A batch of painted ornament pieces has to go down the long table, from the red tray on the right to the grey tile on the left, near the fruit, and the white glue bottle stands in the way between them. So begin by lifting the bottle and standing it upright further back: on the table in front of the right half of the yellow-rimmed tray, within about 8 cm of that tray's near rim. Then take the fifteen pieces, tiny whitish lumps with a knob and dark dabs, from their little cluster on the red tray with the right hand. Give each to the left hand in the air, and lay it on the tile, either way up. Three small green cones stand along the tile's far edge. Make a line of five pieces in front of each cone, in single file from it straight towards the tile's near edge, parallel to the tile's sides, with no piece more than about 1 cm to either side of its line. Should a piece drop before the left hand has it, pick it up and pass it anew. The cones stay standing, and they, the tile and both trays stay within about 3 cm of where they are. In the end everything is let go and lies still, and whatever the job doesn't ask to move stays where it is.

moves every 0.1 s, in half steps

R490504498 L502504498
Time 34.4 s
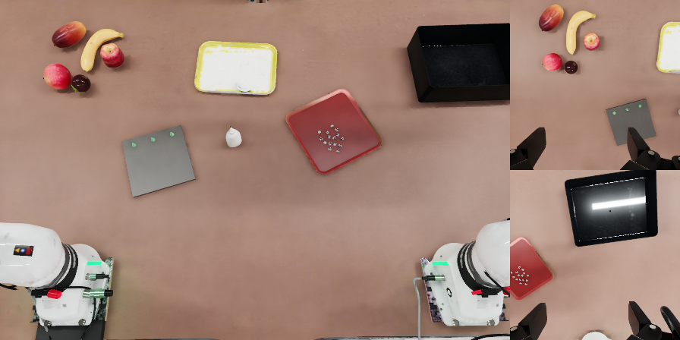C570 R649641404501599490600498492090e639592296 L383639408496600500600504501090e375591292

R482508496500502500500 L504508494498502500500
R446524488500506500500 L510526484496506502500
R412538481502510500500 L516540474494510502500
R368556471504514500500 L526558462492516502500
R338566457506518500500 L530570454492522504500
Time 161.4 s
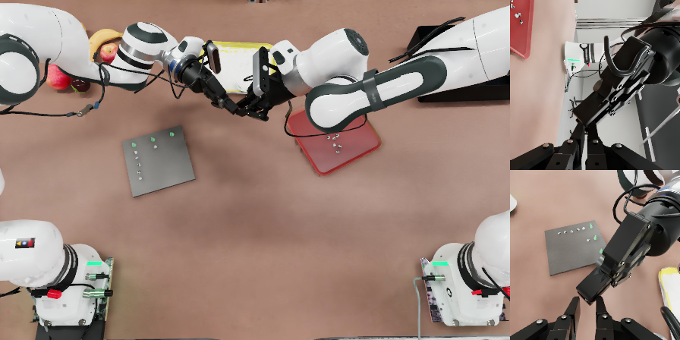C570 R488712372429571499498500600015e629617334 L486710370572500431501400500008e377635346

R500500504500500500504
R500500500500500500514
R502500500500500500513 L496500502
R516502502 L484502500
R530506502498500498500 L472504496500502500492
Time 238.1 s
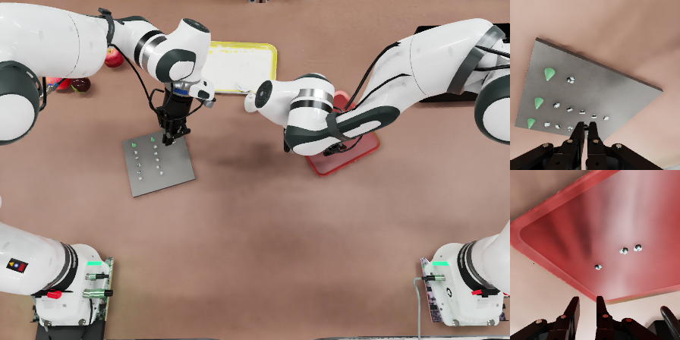C570 R565747363567574499500501600022e604619327 L432744362463582456572495430008e396610322

R506526528500494486500 L510542514508502512492
R508516526502494490500 L512536516504498504492
R512512524502494492500 L514530518
R512514520502492492500 L516526516
R514516518502492492500 L520526514
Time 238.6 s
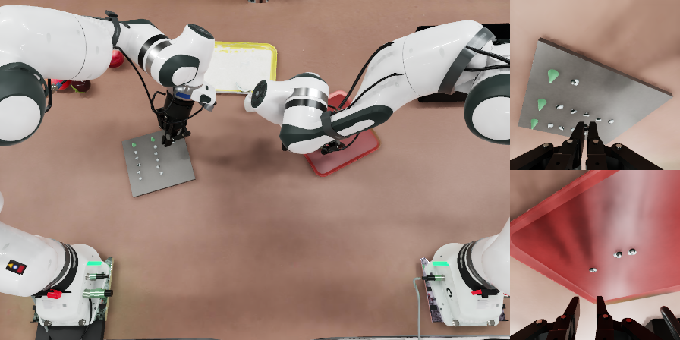C570 R565747365569572500500500600022e602623329 L431746362461582458572499430008e398611323

R510518514500494494500 L520524512
R506518508498496496500 L518522510
R500512506 L516516508
R498504504 L512510506
R498498502 L506504504
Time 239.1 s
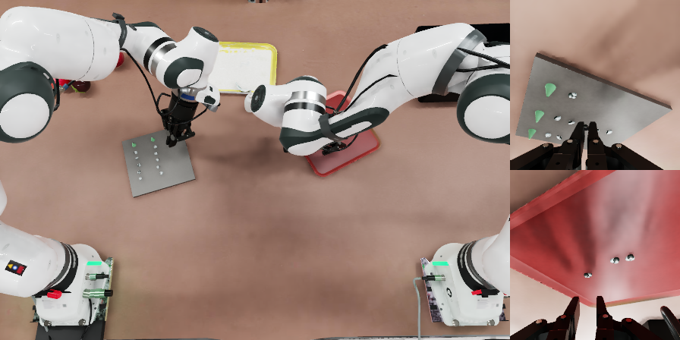C570 R566750366571571501499500600022e601625330 L434749364460582458572499431008e399613325

R498494502
R500494500 L498494500
R502496500 L496492498
R502496498 L496492496
R502496498 L494494496
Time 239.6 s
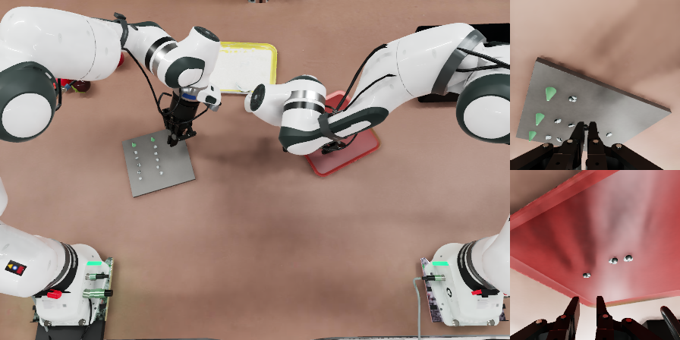C570 R565750366571571501498501600022e601625330 L434749364461582458572499431008e400614325

R502496498 L494494496
R502496498 L494494496
R502496498 L494494496
R502496498 L494494496
R502496498 L496494496
R502496498 L496494498
R502498498 L498494498
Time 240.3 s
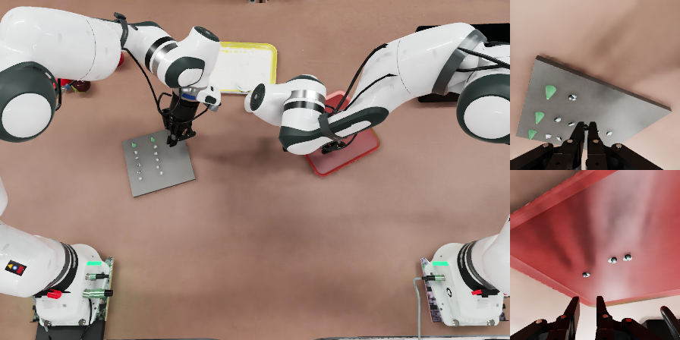C570 R565750367571571501498500600022e601625330 L434749364460582458572500431008e400614325

R502498496 L498496498
R504504496 L498500498
R504508496 L498504498
R504518496 L498514496
R504528496 L498522496
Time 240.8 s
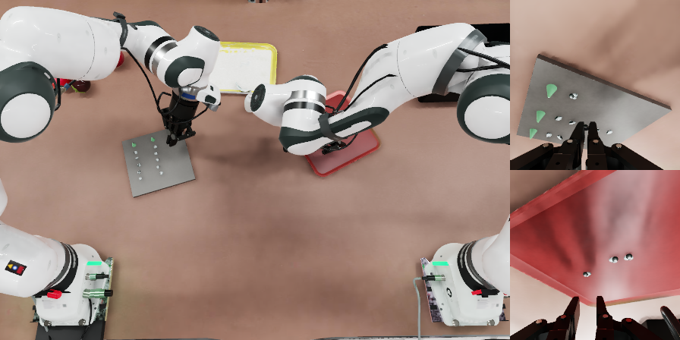C570 R566750366571570501498501600022e601625330 L434749364460582458572500431008e399614325

R504536498 L498530498
R502544500 L500538500
R498548500 L504540502
R494546502 L506544506
R492544504 L508544506
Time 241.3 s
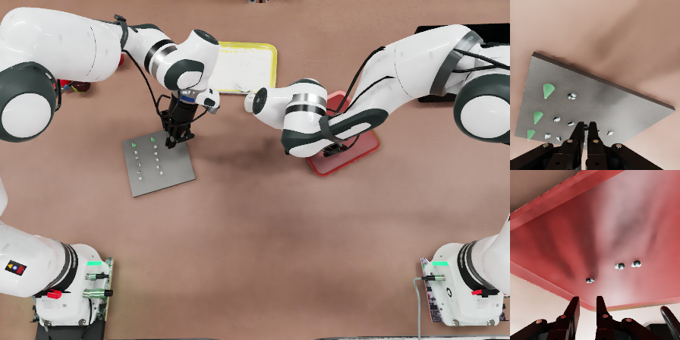C570 R567753365571570500498502600022e601626331 L433750363459581458572500430008e400614325

R492540506 L508546506
R490538506 L508544506
R490536508 L508542508
R490532508 L508538508
R490530508 L508534508
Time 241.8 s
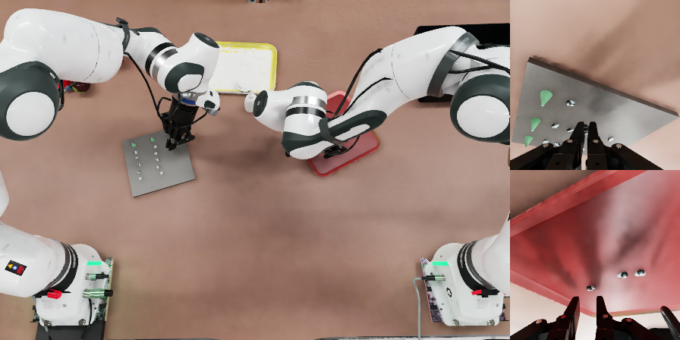C570 R567756365571570500497503600022e600627332 L432753363459581458572500430008e400615327

R488528508 L510530508
R488526508 L510530508
R488526508 L510528508
R490522506 L508526506
R492516504 L506518506
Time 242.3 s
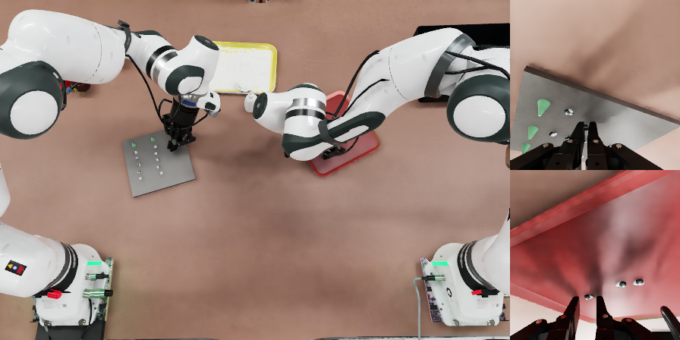C570 R567758365571571501497501600022e600629332 L433756363460582458572499431008e400616327

R494508504 L506510506
R496502504 L506500506
L504496506
L502494504
L500496500
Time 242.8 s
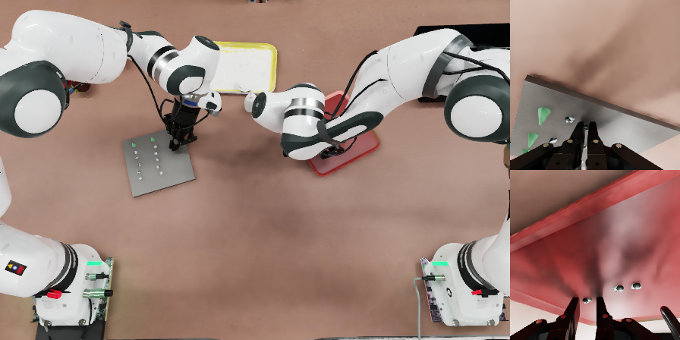C570 R566759366571571501498500600022e599630333 L434757364461582458572499431008e401617328

L498496498
L498496496
L496496496
L496496496
L496496496
L496496498
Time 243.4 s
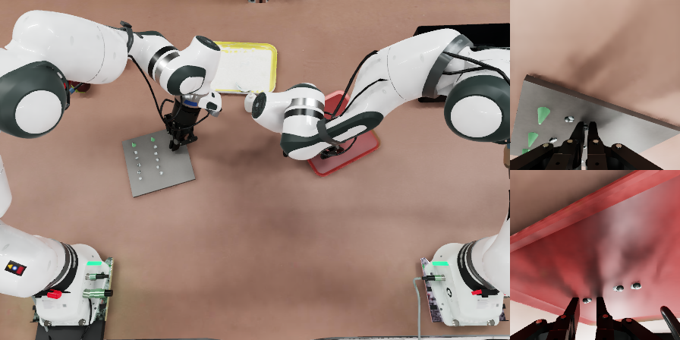C570 R566759366571571501498500600022e599630333 L434757364461582458572499431008e401617328

L498498498
hold
hold
R500502498498500500478 L500498500500500500514
R500502498498500500478 L500498500500500500509
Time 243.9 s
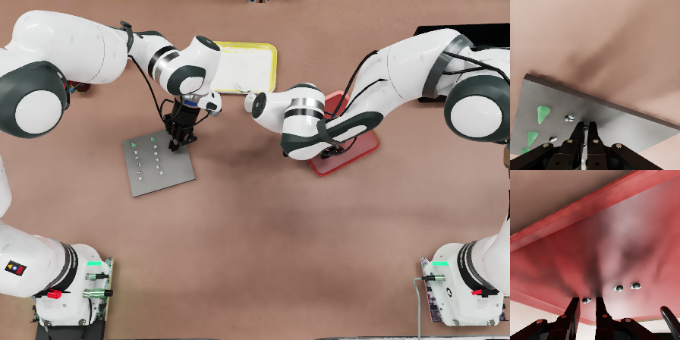C570 R566759366571571501498500600021e599630333 L433757364460582458572500431008e401617328

R500502498498500500479 L500498500502500500509
R500502496496500500492
R500498496496500500492 L500492500
R500494496496500500492 L500486500
R496470496 L504462500500500498500
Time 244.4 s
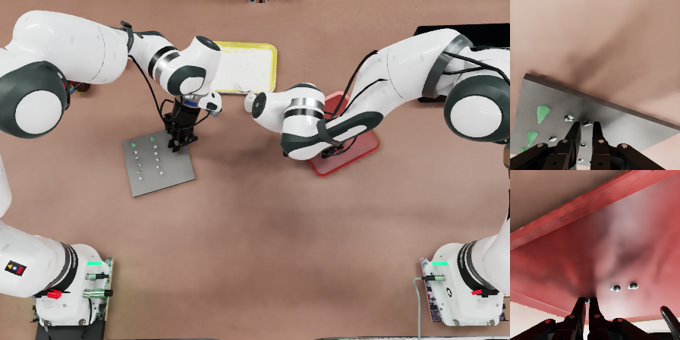C570 R566759366571571501498500600008e599629332 L434757364460582458572500431017e401617328

R492446496 L508438502498500496500
R468412498498500514492 L528414504492494482500
R444378500498502526492 L548398502484490466500
R410362499496502550492 L572396502472482442500
R388358501496502568492 L580402504464478426500
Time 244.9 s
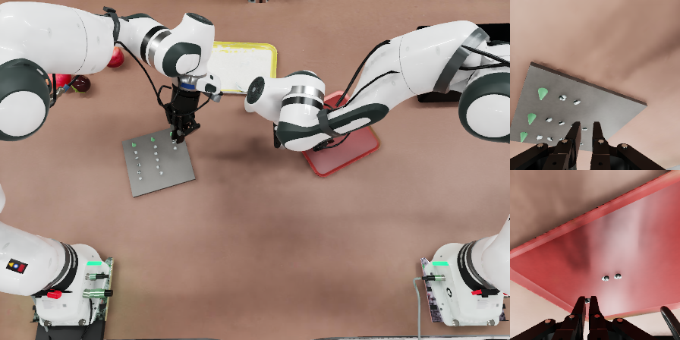C570 R554749368559581501497501600008e603623330 L441742365475583451575484435017e397613325

R376368501497502584492 L586412511459474416500
R378382497497502592492 L590420513455472410500
R380394493497502594492 L598424513455470406512
R384404491499502594492 L608426517455470404512
R382410491499502594492 L614430519455470404512
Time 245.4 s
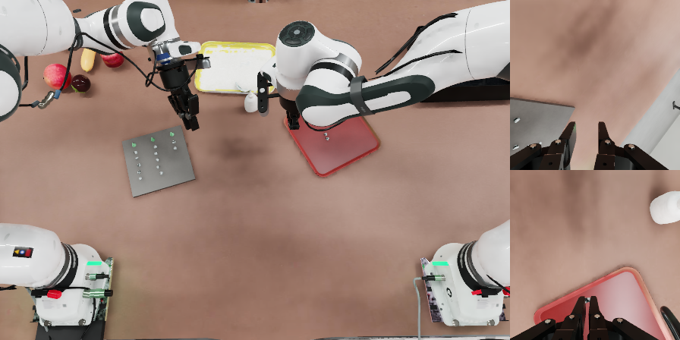C570 R523730372498600499498501600008e618610324 L456726366528566430561432461029e385614330

R378414493499502594492 L618432523455470402500
R376418493499502592492 L616432527455470404500
R374422495499502590492 L614432529457468404500
R382436493498502578492 L600438531463472414500
R390448493494500570492 L586442531468474426500
